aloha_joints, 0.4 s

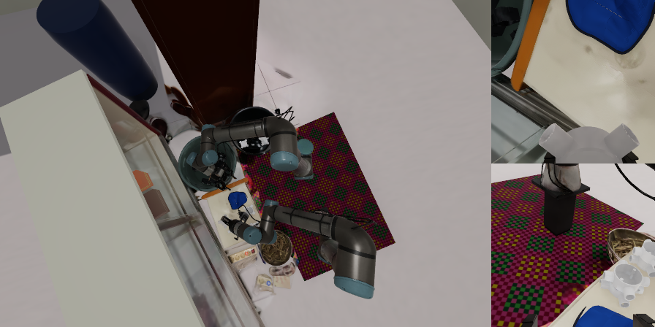R joints 72 -61 82 -63 -67 11, 506 -165 371, -53 58 -62, 67 74 12, 76. L joints 59 -75 117 -164 -90 -67, 611 43 359, 47 -27 -84, -46 74 -49, 52. Camera 450 -31 1459, -6 -21 -98, -95 30 -1
[1.036, -1.315, 2.035, -2.866, -1.565, -1.164, 0.59, 1.259, -1.073, 1.432, -1.104, -1.174, 0.190, 0.87]

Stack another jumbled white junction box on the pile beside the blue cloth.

[0.930, -1.327, 2.371, -3.744, -1.694, -1.589, 0.13, 1.195, -0.675, 1.146, -0.373, -0.896, 0.062, 0.87]
